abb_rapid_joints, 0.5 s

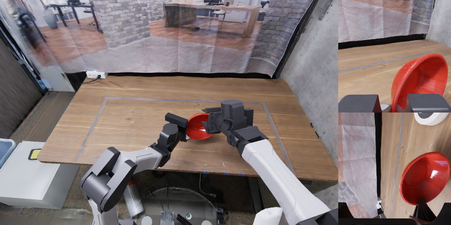R joints 18 82 74 -26 7 95, 412 -88 265, 82 15 -56, -55 -10 -83, 49. L joints -33 105 55 40 -6 -5, 448 -23 130, 88 -45 -18, -44 -89 7, 7. Camera -59 23 824, 65 4 -75, 6 -100 -1
T_ROB_R: MoveAbsJ [18.4,82.2,74.3,-26.3,7.0,94.8], vmax, fine, tool0;
T_ROB_R: g_MoveTo 49.5;
T_ROB_L: MoveAbsJ [-32.8,105.4,55.1,39.9,-5.8,-5.2], vmax, fine, tool0;
T_ROB_L: g_MoveTo 6.9;

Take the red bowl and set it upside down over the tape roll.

T_ROB_R: MoveAbsJ [21.8,81.5,75.2,-28.4,11.5,97.9], vmax, fine, tool0;
T_ROB_R: g_MoveTo 50.3;
T_ROB_L: MoveAbsJ [-32.5,102.2,50.1,49.9,-8.3,-0.7], vmax, fine, tool0;
T_ROB_L: g_MoveTo 0.0;
